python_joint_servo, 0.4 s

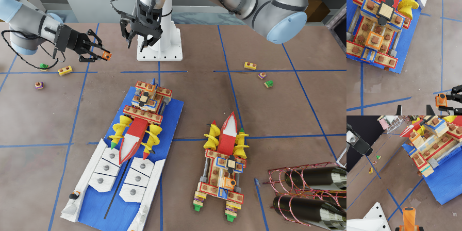R joints 24 -97 108 -3 111 52, 255 -231 178, 2 80 -60, 65 -47 -60, 32. L joints -23 -141 -109 -87 -110 -80, 308 -86 271, 0 -39 -92, -1 -92 39, 43. Camera 795 8 705, -42 7 -91, 6 100 5
right.servo_j([0.425, -1.689, 1.884, -0.055, 1.943, 0.916])
right.gripper.move(0.032)
left.servo_j([-0.395, -2.457, -1.901, -1.523, -1.913, -1.398])
left.gripper.move(0.043)

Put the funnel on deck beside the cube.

right.servo_j([0.487, -1.409, 1.675, 0.115, 1.994, 0.297])
right.gripper.move(0.000)
left.servo_j([-0.395, -2.457, -1.900, -1.523, -1.913, -1.398])
left.gripper.move(0.044)
